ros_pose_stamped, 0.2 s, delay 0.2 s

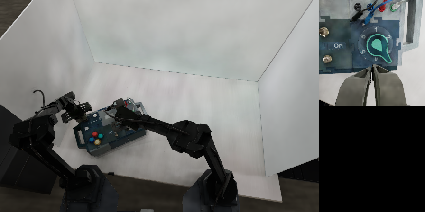R 278 117 139, 19 -3 -98, 44 -89 11, 0. L 329 374 104, 9 -14 -99, -45 88 -16, 0. Camera -98 -33 995, 51 1 -86, 3 -100 1
right_pose: {position: {x: 0.2781, y: 0.1169, z: 0.1387}, orientation: {x: 0.968, y: 0.230, z: 0.089, w: 0.037}}
right_gripper: {position: 0.0000}
left_pose: {position: {x: 0.3292, y: 0.3742, z: 0.1035}, orientation: {x: -0.236, y: 0.968, z: -0.076, w: 0.025}}
left_gripper: {position: 0.0000}

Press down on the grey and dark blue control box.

right_pose: {position: {x: 0.2595, y: 0.1746, z: 0.1243}, orientation: {x: 0.963, y: 0.230, z: 0.111, w: 0.088}}
left_pose: {position: {x: 0.3269, y: 0.3732, z: 0.0981}, orientation: {x: -0.234, y: 0.969, z: -0.077, w: 0.020}}
